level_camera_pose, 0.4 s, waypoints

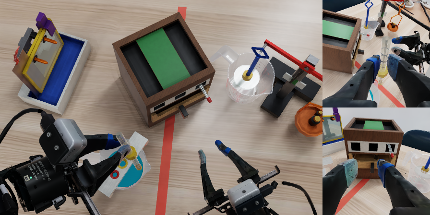R 83 663 125, -45 0 89, 89 -6 45, 25. L -54 558 111, 81 36 46, 55 -19 -81, 9. Camera 818, 0 96 29, 100 0 0
R521666281455500589589494545025 L486639278581536546555481419009

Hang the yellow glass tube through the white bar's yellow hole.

R523669291456526586589496546025 L482647277576537553557500418000
